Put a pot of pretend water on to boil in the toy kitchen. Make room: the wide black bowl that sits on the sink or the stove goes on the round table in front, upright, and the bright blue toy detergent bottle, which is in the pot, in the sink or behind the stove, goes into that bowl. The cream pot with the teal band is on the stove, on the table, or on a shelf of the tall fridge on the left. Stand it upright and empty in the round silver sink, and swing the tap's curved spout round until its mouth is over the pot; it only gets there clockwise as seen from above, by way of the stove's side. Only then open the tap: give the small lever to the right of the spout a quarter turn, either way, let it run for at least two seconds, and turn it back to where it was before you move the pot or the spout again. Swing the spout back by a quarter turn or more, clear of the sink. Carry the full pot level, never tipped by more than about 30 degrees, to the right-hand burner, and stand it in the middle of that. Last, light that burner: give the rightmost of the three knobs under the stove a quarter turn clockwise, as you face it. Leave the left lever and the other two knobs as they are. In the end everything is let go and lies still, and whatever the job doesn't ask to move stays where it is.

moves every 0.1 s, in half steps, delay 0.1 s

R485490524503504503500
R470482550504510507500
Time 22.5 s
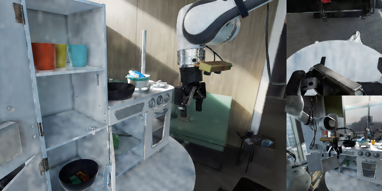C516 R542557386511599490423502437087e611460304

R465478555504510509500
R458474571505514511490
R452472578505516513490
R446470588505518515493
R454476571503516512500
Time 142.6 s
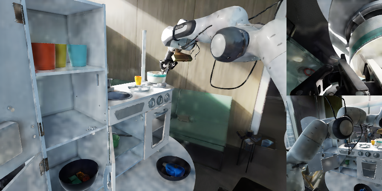C516 R537539532478588541412500453026e578494388

R505472493
R511448483
R519436463493506508500
R528434443487512517500
R534458429480516529500
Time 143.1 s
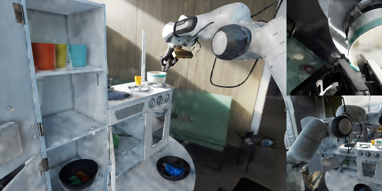C516 R538532531477587543411498455026e579491386

R533482419476518538500
R530502414473520543500
R527512410473522543500
R523512409473522545500
R521510409475522544500
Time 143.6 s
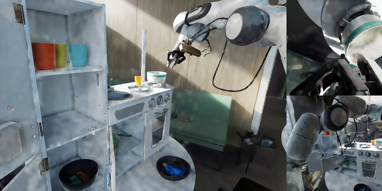C516 R544527522463585536409473469026e585481379

R521508411477524544500
R522506413477526544500
R521510418477526544500
R520512422477526544500
R519518428479526544500
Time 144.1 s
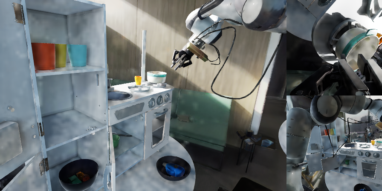C516 R548527510445578531417446488026e590473369

R518520435479528544500
R515524439479528544500
R514528444479528544500
R511530448479528544500
R512532452479528544500
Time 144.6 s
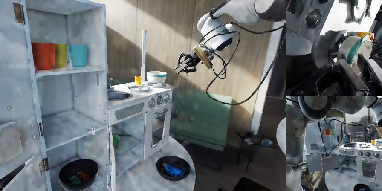C516 R550531501430565530434425509026e594468363

R511534455478528542500
R509536457480528541500
R507538459481528543500
R506538462481528543500
R509540465481526543500
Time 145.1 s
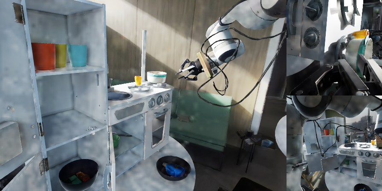C516 R551538495420549535460414530026e595466360

R507542468482526541500
R506542470483524543500
R504542471483524543500
R505544474483524545500
R505548478483526545500
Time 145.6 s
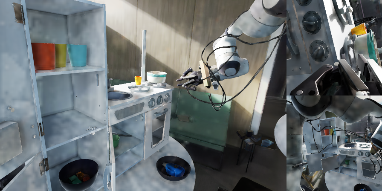C516 R551547491416534542489412547026e596466360

R504552483483526545500
R503556487483526543500
R502558489485526542500
R503558493485526542500
R505556495484524540500
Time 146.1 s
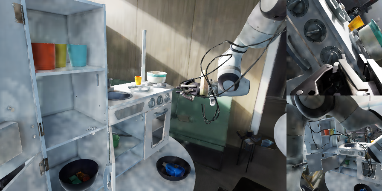C516 R550557487417518553520421558026e597468362

R507550496488522538500
R508542498490520531500
R509526502495516522500
R509520502496514517505
R509514502498512517505
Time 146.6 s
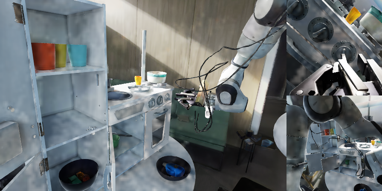C516 R549566486421508560540432562027e597471368

R511516502498512517500
R511518502496512517500
R511520502495512515500
R511520502496512517500
R511514502497512513500
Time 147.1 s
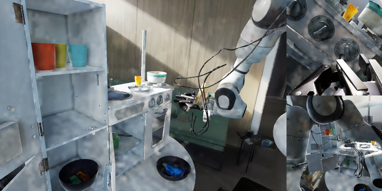C516 R549569486423503564549438562031e597472370

R511508502498510511500
R511504504499506506500
R511500504501506506500
R513498503501506506500
R513498503501506506500
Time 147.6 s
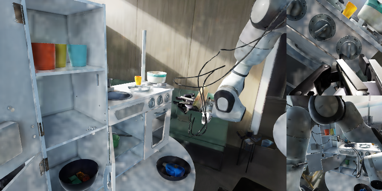C516 R548570486425502566552441561031e597473371

R511500502
R506502501
hold
hold
hold
